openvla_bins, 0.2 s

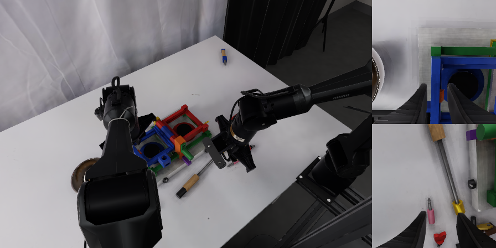R 119 81 684, -9 48 87, -45 -80 39, 34. L -157 56 700, -8 50 87, 77 -52 37, 23. Camera 697, 0 -61 -79

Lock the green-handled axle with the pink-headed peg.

140 128 142 121 128 119 91 128 128 128 128 128 128 55
